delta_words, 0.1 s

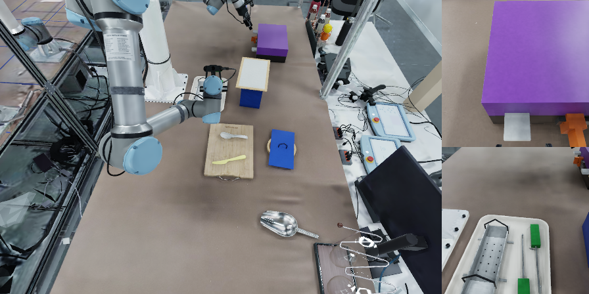R -33 818 928, -2 71 70, 100 1 2, 45. L 232 891 1715, 54 84 -6, -12 0 -99, 48. Camera 994, 1 82 57, 100 -1 0

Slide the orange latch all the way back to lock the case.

R right 0 close 1 L left 4 down 1 near 15 tipleft 1 open 1
